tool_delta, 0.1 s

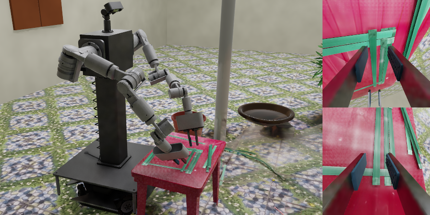R 107 857 1505, 43 72 55, 90 -30 -31, 32. L 194 853 1711, 17 90 -39, 89 -31 -33, 32. Camera 898, 0 34 94, 100 0 0

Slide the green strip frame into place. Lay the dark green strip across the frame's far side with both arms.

R511502468499500501512 L501499467499500500511
